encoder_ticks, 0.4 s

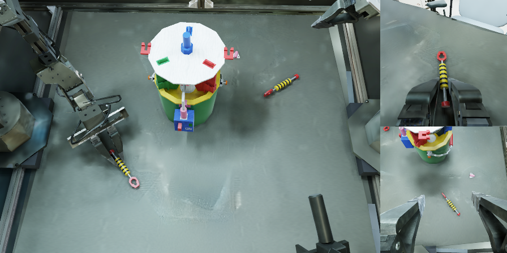R joints -51 -35 26 31 72 -53, 138 -219 310, 0 64 -77, 100 0 0, 63. L joints 27 19 64 -95 59 171, -68 192 13, -71 -50 -49, -58 82 1, 12. Camera -374 3 836, 44 2 -90, 3 -100 -1
1470,1653,2344,2399,2868,1450,63,2350,2263,2779,971,2716,3991,12

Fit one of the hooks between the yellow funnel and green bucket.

1566,1621,2371,2333,2785,1471,31,2352,2262,2776,969,2710,3990,0
